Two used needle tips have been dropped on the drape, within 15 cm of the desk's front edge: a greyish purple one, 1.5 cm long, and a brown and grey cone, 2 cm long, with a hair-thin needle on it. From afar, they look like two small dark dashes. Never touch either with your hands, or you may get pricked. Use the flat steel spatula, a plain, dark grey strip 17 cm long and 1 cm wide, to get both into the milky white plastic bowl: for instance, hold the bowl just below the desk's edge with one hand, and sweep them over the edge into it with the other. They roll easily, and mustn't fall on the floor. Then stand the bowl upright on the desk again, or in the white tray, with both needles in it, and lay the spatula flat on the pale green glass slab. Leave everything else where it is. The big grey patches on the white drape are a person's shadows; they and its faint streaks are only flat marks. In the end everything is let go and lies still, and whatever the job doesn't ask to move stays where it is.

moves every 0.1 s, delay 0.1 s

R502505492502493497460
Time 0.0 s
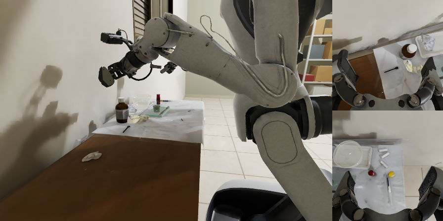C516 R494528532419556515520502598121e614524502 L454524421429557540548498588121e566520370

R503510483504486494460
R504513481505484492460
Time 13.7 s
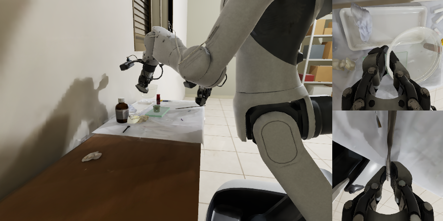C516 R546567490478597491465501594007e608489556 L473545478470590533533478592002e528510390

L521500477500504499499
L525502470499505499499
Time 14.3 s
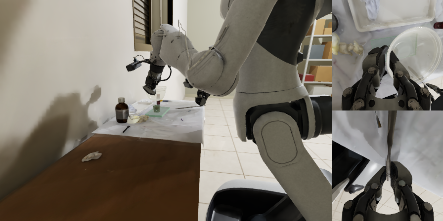C516 R546567490478597491465501594007e608489556 L484545466473590535540477589002e533514376

L518502481499503499499e501497474
L519502483499502499499e501496476
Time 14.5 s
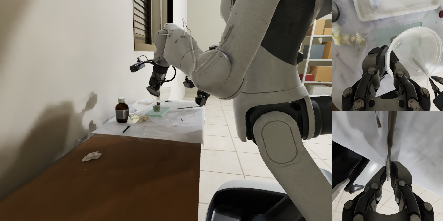C516 R546567490478597491465501594007e608489556 L488545461475590535542477588002e535514370

L525503480499503498499
L530505477498504497499
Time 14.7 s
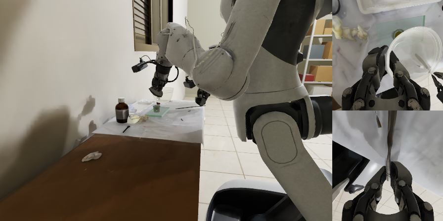C516 R546567490478597491465501594007e608489556 L492545458476591535544478587002e535513366

L521504484498502498499
L522505486498502497499
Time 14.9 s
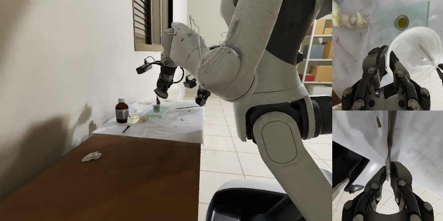C516 R546567490478597491465501594007e608489556 L497546453479591534545478587002e536513361

L529506484498502496499
L533508481498502496499
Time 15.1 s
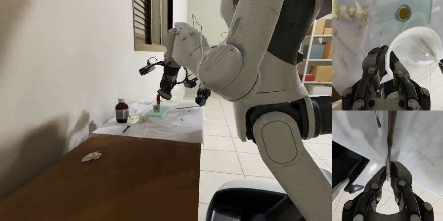C516 R546567490478597491465501594007e608489556 L502547451481592534545478586002e537512357

L522505488498502497499
L523505487498502497499
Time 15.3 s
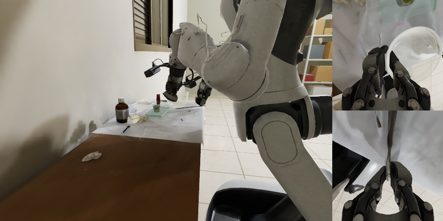C516 R546567490478597491465501594007e608489556 L508548447484593533546478586002e538511353

L527505484498502497499
L534508482498502496499
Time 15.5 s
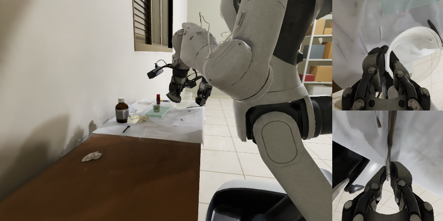C516 R546567490478597491465501594007e608489556 L512549445486594532547478586002e539510350

L523506488498502497499
L523505487498502497499
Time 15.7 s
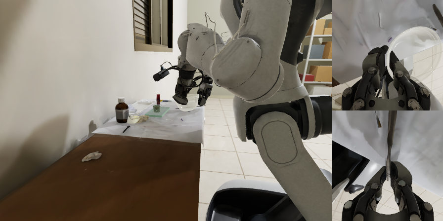C516 R546567490478597491465501594007e608489556 L518551442489595530547478585002e542509347

L527506484498502497499
L534508481497502496499e510491480
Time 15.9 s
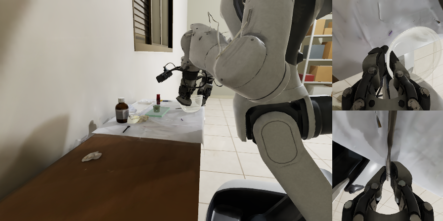C516 R546567490478597491465501594007e608489556 L522551439491595529548478585002e544508344

L523505487498501497499e505492486
L523505487498502497499
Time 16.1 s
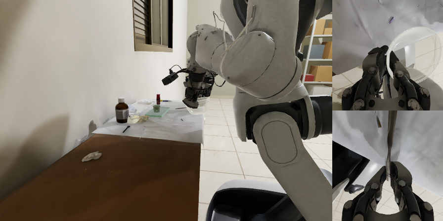C516 R546567490478597491465501594007e608489556 L527553436493596528548479585002e545507342

L528507484498502497499
L535508481498502495499
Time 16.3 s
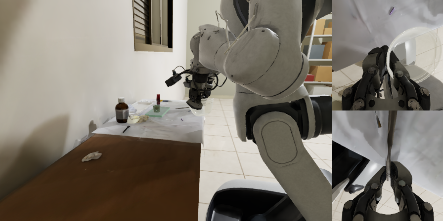C516 R546567490478597491465501594007e608489556 L530553434494596527549479585002e546506339

L524505487498501496499
L521513491498500497499
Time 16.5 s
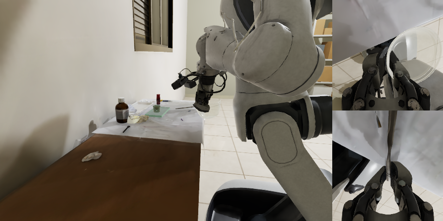C516 R546567490478597491465501594007e608489556 L537555430497597526550479584002e549504336

L522522492498499497499
L527525490497499496499
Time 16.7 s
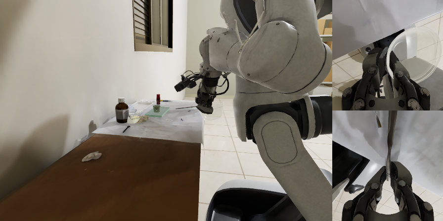C516 R546567490478597491465501594007e608489556 L541558428499597525549479584002e552503334

L520529495498498496499e529505501
L514534500499496497499e533509508
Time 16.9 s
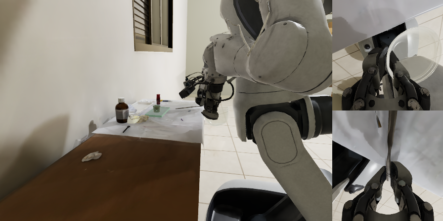C516 R546567490478597491465501594007e608489556 L545562427501597523548479585002e555503333

L510534501498495497499
L510533503498495497499
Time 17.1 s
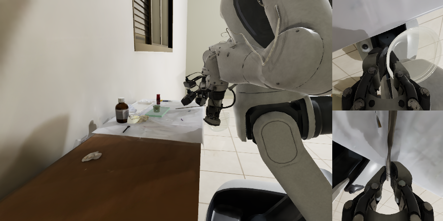C516 R546567490478597491465501594007e608489556 L547568427502597523546478586002e561505334

L509534505499495498499e528510515
L510531504499496497499e530509516
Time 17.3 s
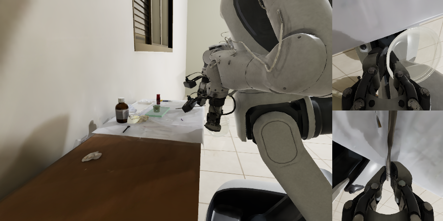C516 R546567490478597491465501594007e608489556 L549576428502597522542479588002e566507337

L505520512499492498499
L499511521499490499499
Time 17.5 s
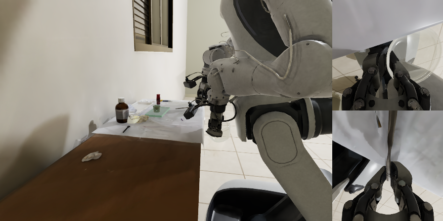C516 R546567490478597491465501594007e608489556 L551581429504598522540479589002e571508340

L498506523500491499499
L497502519500493500499e522509526
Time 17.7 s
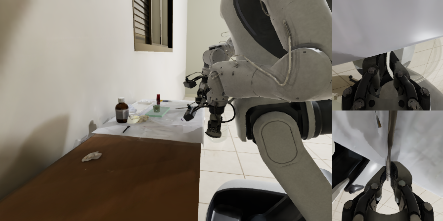C516 R546567490478597491465501594007e608489556 L550584434503598521532479593002e574511346

L497500515500495500499e525506525
L501499512500495499499
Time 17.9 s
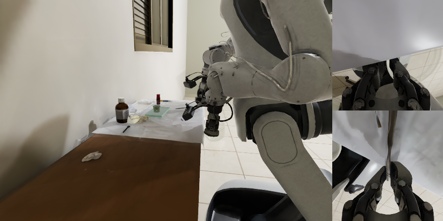C516 R546567490478597491465501594007e608489556 L549584437501598521528479594002e578513350

L499500509500496500499
L499500508500497499499e516501515
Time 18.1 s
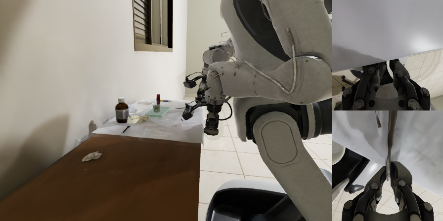C516 R546567490478597491465501594007e608489556 L549584440501598521525479595002e581514354

L498500507500497500499e519501517
L500500506500496499499
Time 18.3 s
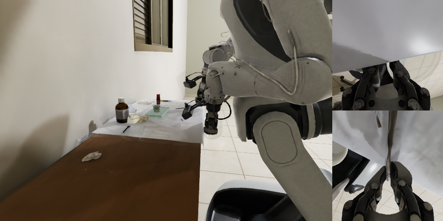C516 R546567490478597491465501594007e608489556 L548584441500598521523479595002e583514357

Re500500500 L502500503e498501502
L500500503
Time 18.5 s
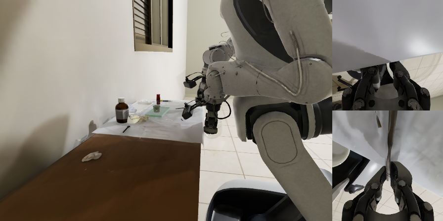C516 R546567490478597491465501594007e608489556 L548584442500598522521479595002e585514359

Re500500500 L499500503e492502499
L499500504500498500499
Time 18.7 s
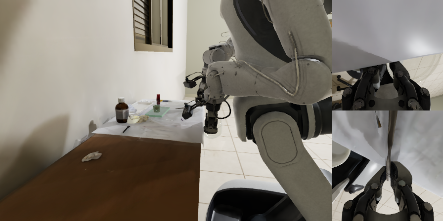C516 R546567490478597491465501594007e608489556 L549584443500598521521479596002e584514358

L499500502
hold
